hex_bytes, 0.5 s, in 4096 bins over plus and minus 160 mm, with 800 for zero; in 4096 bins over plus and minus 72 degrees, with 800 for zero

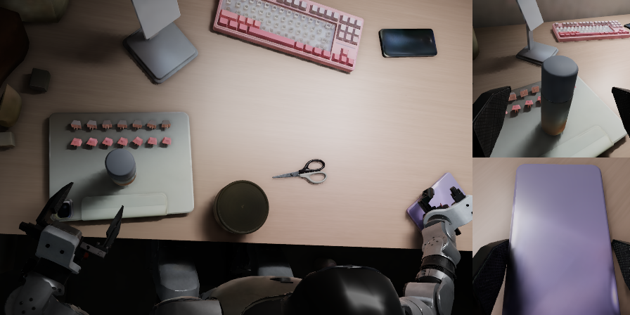R 716 871 49, 58 67 46, 61 1 -79, 79. L -70 680 37, 41 26 87, 91 -5 -41, 82. Camera 884, 22 96 16, 97 -23 0

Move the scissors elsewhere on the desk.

80B7F78008067FE809000800800800800800800000
